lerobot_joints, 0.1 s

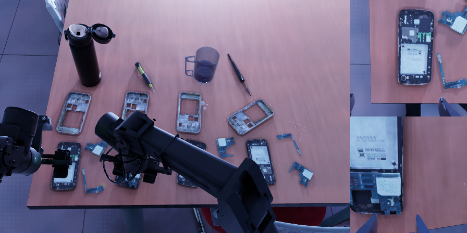R joints 46 131 114 -71 2 64, 316 19 45, 1 -1 -100, -31 -95 0, 33. L joints -13 87 70 -53 -3 -6, 330 236 121, 31 -3 -95, -10 -99 0, 81. Camera 1 4 868, 51 -10 -86, -10 -99 6
{"right_j1.pos": 45.7, "right_j2.pos": 131.4, "right_j3.pos": 113.7, "right_j4.pos": -70.6, "right_j5.pos": 1.6, "right_j6.pos": 64.1, "right_grip.pos": 38, "left_j1.pos": -13.2, "left_j2.pos": 87.0, "left_j3.pos": 70.4, "left_j4.pos": -53.5, "left_j5.pos": -3.3, "left_j6.pos": -5.7, "left_grip.pos": 91}

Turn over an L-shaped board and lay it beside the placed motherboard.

{"right_j1.pos": 41.8, "right_j2.pos": 127.2, "right_j3.pos": 108.1, "right_j4.pos": -69.2, "right_j5.pos": 1.5, "right_j6.pos": 65.1, "right_grip.pos": 37, "left_j1.pos": -13.2, "left_j2.pos": 87.0, "left_j3.pos": 70.4, "left_j4.pos": -53.5, "left_j5.pos": -3.3, "left_j6.pos": -5.7, "left_grip.pos": 92}
